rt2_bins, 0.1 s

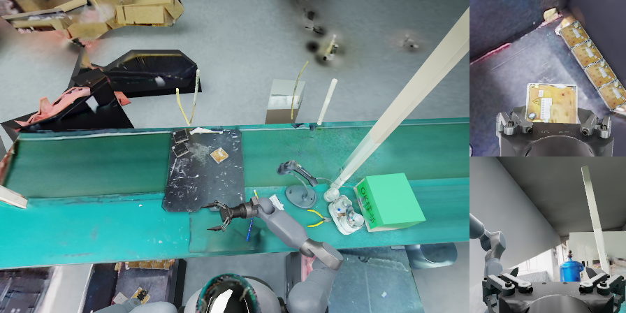R 371 101 237, -18 94 29, 97 22 -12, 102. L 92 508 -214, 17 19 -97, 76 -64 1, 80. Camera 67 -23 1329, 48 -3 -88, -8 -100 -1

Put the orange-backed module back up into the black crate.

0 128 128 128 128 128 128 2 127 129 117 128 128 128 88
